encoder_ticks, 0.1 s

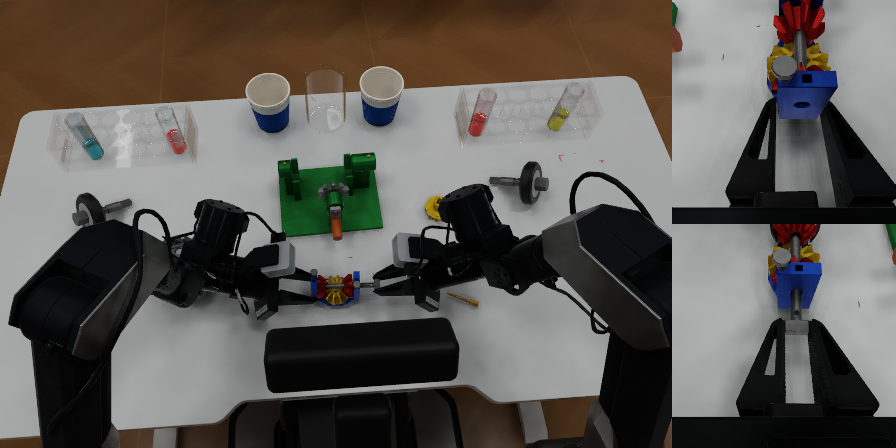R joints 27 113 -42 -19 45 -46, 275 -65 46, 4 83 -56, 100 -4 1, 16. L joints -27 121 -45 -24 -52 48, 280 46 27, -4 -86 -51, -100 5 0, 28. Camera -31 16 819, 47 -2 -88, -7 -100 -1
2353,3333,1568,1829,2559,1526,16,1741,3427,1538,1774,1458,2598,28

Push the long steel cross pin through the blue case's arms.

2364,3341,1549,1845,2562,1539,0,1741,3427,1538,1774,1458,2598,0
